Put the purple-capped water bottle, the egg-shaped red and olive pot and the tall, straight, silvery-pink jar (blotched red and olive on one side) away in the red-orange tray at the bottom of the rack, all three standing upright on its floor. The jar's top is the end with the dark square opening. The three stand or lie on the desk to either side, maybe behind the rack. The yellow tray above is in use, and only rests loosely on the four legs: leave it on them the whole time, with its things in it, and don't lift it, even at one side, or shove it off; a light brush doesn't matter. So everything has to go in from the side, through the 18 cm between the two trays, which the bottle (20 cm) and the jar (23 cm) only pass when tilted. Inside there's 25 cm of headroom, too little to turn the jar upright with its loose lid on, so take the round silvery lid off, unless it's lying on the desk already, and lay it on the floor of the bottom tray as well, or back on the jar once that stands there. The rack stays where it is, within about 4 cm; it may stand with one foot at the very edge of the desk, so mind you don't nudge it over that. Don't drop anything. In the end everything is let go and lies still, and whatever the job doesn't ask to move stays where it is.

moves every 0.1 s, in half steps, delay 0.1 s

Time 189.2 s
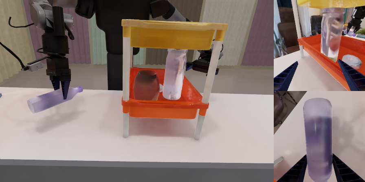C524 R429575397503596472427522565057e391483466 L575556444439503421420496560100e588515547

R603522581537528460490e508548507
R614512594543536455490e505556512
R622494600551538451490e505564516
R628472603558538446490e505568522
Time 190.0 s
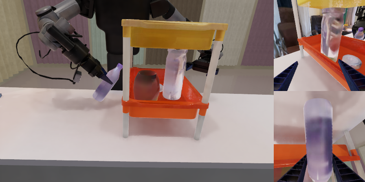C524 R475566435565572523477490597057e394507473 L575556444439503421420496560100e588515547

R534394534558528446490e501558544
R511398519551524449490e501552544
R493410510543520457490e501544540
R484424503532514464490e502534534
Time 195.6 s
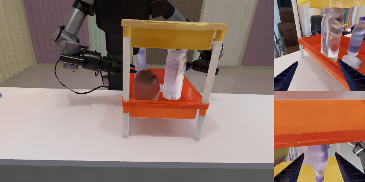C524 R499554441596527511490497599078e402530490 L575556444439503421420496560100e588515547

R480496499502502500500
R476496498
R474496496
R480496497
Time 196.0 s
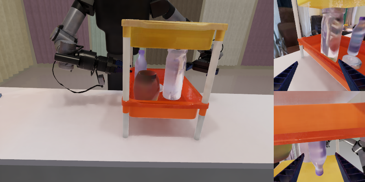C524 R495554441596527510491495599078e399529491 L575556444439503421420496560100e588515547

R484496499502502500500
R486496499
R488496497
R490496497
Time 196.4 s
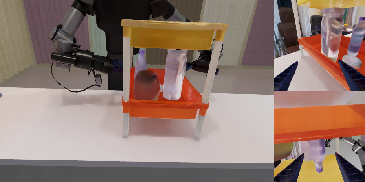C524 R493554441596527510491494599078e397529492 L575556444439503421420496560100e588515547

R490498497
R488498497
R492498497
R496498498
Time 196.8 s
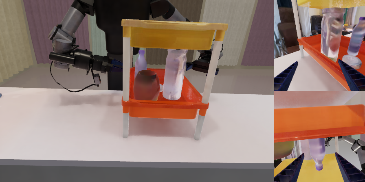C524 R491554441596527510491495599078e396529492 L575556444439503421420496560100e588515547

hold
hold
hold
hold
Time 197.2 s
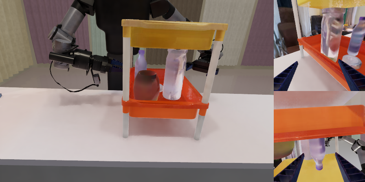C524 R491554441596527510491495599078e396529492 L575556444439503421420496560100e588515547

hold
hold
hold
hold
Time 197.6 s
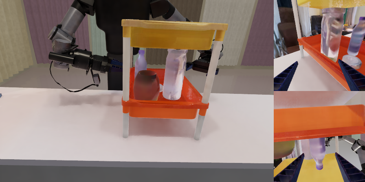C524 R491553441596527510492495599078e396528492 L575556444439503421420496560100e588515547

hold
hold
hold
hold
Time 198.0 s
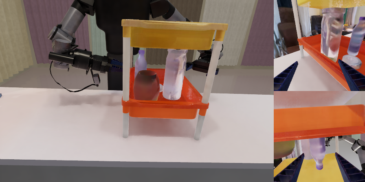C524 R491553441596527510492495599078e396528492 L575556444439503421420496560100e588515547

done
